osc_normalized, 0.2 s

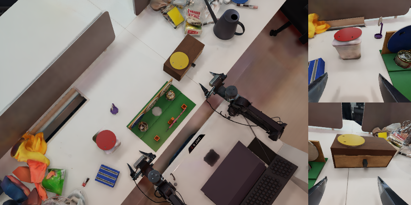R 239 -310 118, 97 -7 -24, -4 -99 12, 88. L 253 293 104, 94 0 -33, -4 -99 -10, 88. Camera 152 249 1498, 16 -18 -97, -76 -65 0

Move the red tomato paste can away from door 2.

[0.000, 0.000, 0.000, 0.000, 0.000, 0.000, -1.00, 0.045, -0.135, -0.051, 0.010, 0.083, -0.110, -0.99]
